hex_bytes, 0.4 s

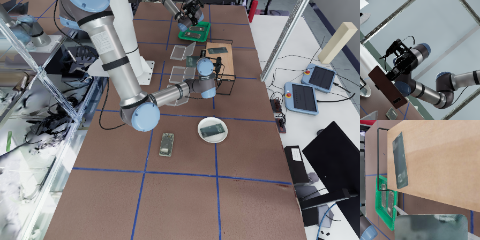R 140 749 949, 5 57 82, -6 82 -57, 68. L 74 655 1277, -7 0 -100, -64 -77 5, 88. Camera 991, 1 83 56, 100 -1 0

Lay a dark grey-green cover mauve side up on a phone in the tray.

71539FB46B359084036B17CA8038AB822807815003
